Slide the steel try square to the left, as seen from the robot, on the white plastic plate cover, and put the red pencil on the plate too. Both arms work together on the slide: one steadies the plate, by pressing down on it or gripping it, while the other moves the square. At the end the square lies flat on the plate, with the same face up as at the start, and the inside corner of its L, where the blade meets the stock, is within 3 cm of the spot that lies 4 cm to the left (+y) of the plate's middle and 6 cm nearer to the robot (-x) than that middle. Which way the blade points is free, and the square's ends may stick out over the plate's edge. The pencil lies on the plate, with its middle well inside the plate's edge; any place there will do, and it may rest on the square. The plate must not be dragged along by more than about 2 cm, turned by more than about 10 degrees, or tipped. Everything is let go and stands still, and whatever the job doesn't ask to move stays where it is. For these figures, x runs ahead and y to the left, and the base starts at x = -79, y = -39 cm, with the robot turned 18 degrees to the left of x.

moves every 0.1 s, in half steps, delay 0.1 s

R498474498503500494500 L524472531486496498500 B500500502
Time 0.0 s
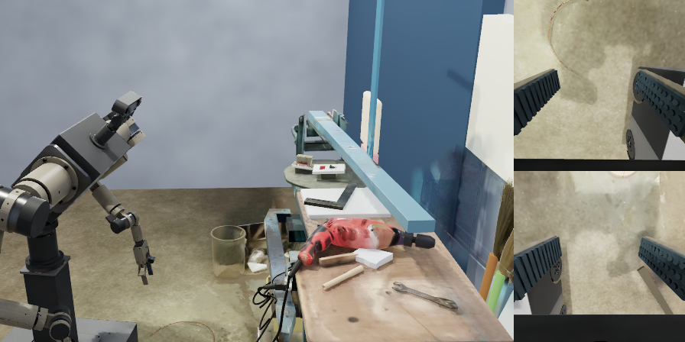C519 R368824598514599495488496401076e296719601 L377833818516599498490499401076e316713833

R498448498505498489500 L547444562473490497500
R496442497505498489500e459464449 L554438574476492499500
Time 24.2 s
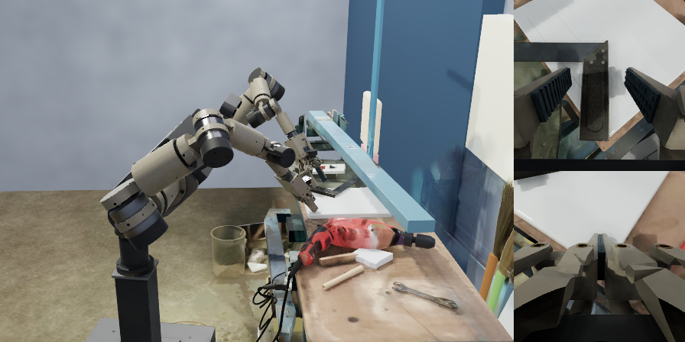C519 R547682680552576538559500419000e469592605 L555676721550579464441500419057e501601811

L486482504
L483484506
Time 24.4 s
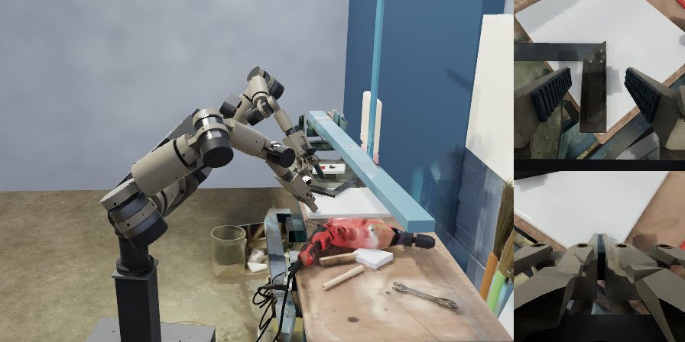C519 R547682680552576538559500419000e469592605 L553674722550579464441500419057e500600811

L481484507
L482484504
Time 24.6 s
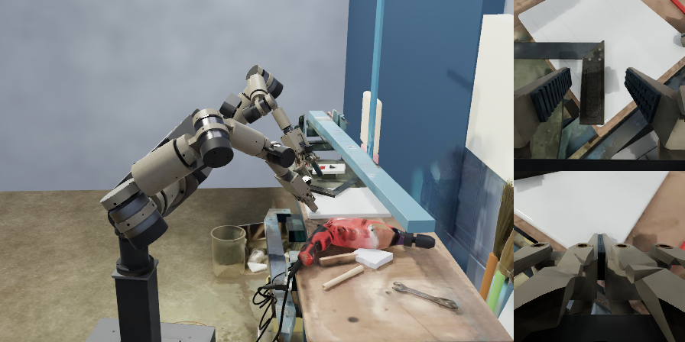C519 R547682680552576538559500419000e469592605 L551672722550579464441500419057e499598812

L484486504
L484488504
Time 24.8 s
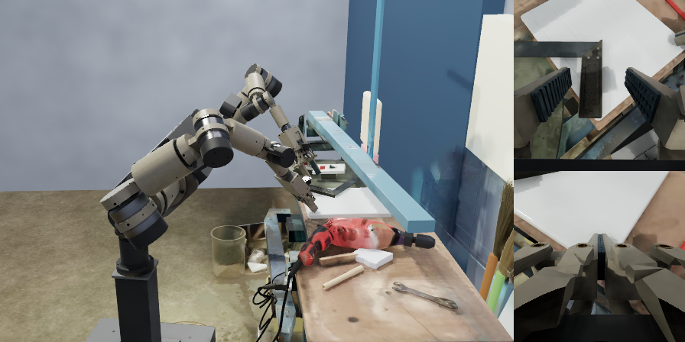C519 R547682680552576538559500419000e469592605 L549670723550579464441500419057e498597813

L488490504
L488492504
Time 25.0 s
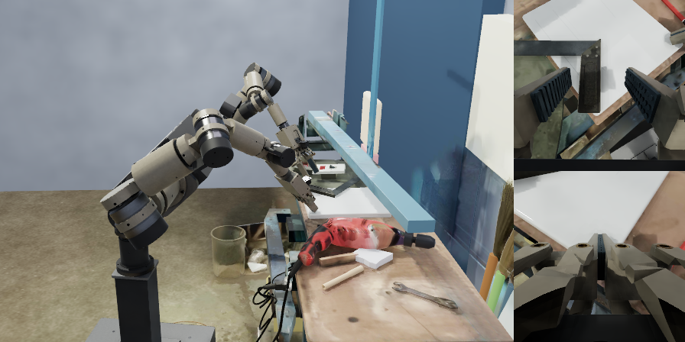C519 R547682680552576538559500419000e469592605 L548669723550579464441500419057e497597814

L488494504
L490494503
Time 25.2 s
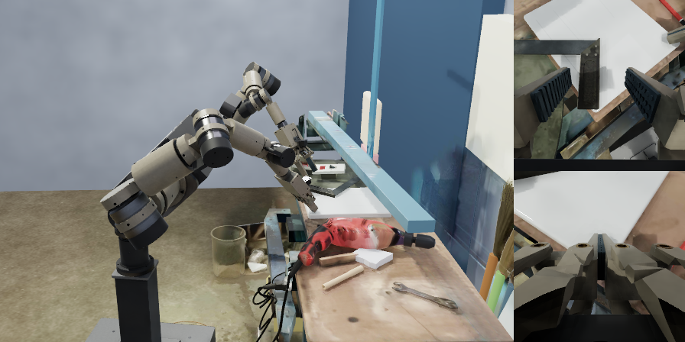C519 R547682680552576538559500419000e469592605 L547668724550579464441500419057e496596814

L490494503
L490494503e505506507
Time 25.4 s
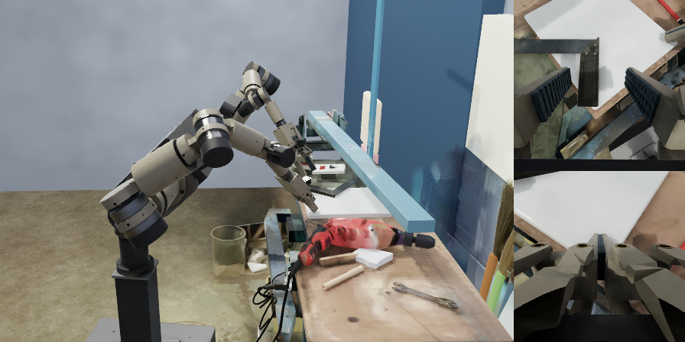C519 R547682680552576538559500419000e469592605 L546667724550579464441500419057e496596815

L492494503e505506507
L494496501
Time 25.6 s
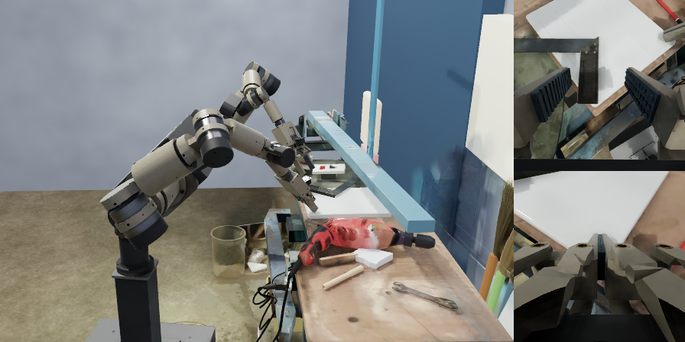C519 R547682680552576538559500419000e469592605 L545667724550579464441500419057e496596815

L494498501
L494498503
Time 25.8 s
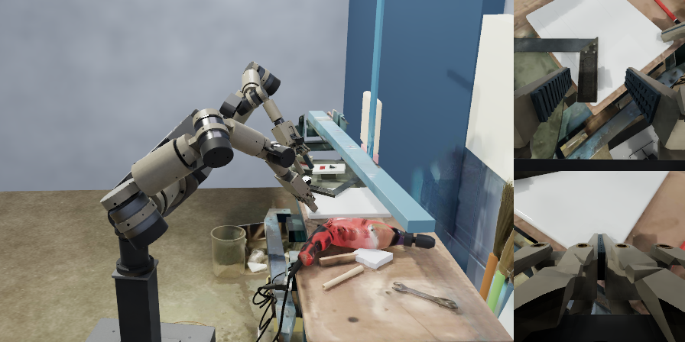C519 R547682680552576538559500419000e469592605 L544666724550579464441500419057e496596816

L494498503
L494498501
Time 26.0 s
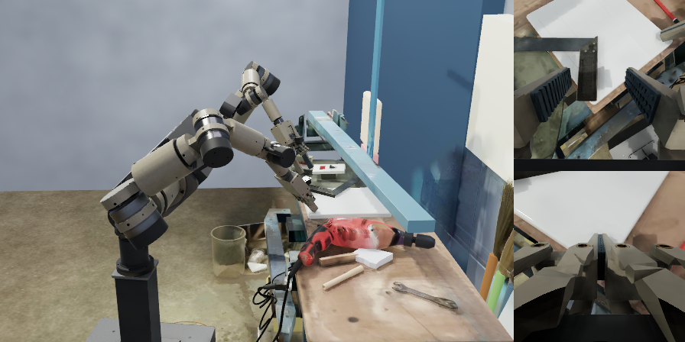C519 R547682680552576538559500419000e469592605 L543666725550579464441500419057e496596816

L496498501
L496498503
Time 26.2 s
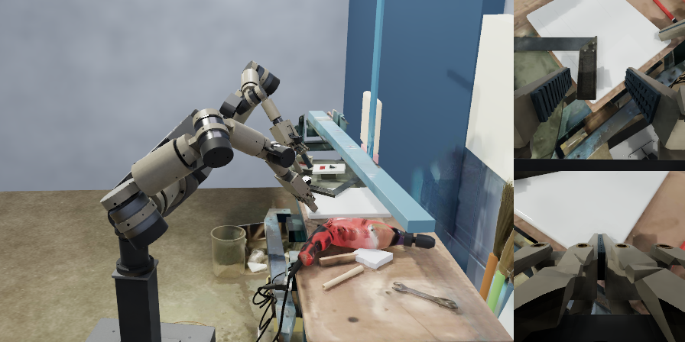C519 R547682680552576538559500419000e469592605 L543666725550579464441500419057e495595816

L496498503
L496498501
